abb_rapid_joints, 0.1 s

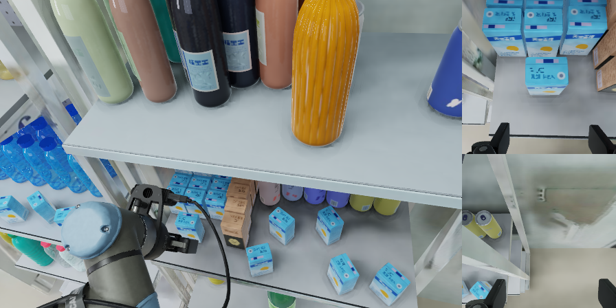R joints -74 -54 -112 -77 83 14, 377 -347 418, 48 -2 -88, -1 -100 2, 88. L joints -51 -54 -155 -42 77 36, 333 294 109, 40 0 -91, 0 -100 0, 76. Camera 72 10 757, 61 26 -75, 25 -96 -12
T_ROB_R: MoveAbsJ [-73.8,-54.5,-112.0,-77.1,82.7,14.0], vmax, fine, tool0;
T_ROB_R: g_MoveTo 87.6;
T_ROB_L: MoveAbsJ [-51.3,-53.9,-155.4,-42.1,76.9,36.1], vmax, fine, tool0;
T_ROB_L: g_MoveTo 76.2;

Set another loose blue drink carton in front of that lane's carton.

T_ROB_L: MoveAbsJ [-50.8,-53.0,-155.6,-43.1,76.7,36.5], vmax, fine, tool0;
T_ROB_L: g_MoveTo 76.0;
